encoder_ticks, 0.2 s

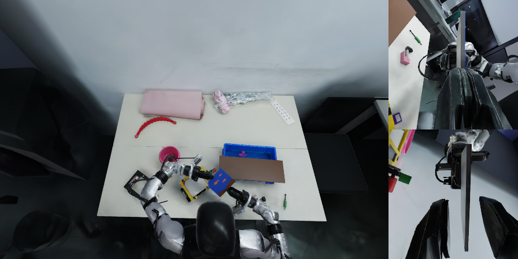R joints 6 -48 -2 -18 -89 -38 -46, 207 -90 195, 43 89 15, -52 11 85, 31. L joints -73 52 -65 18 -102 43 -60, 256 -13 223, -20 -98 -4, -53 8 85, 4. Camera 15 51 1146, 47 3 -88, 4 -100 -1
2121,1497,2020,1843,1037,1612,1528,31,1222,2641,1308,2255,886,2535,1364,4

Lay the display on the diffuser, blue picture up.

2107,1496,2026,1839,1050,1605,1534,32,1222,2640,1307,2256,889,2536,1363,0
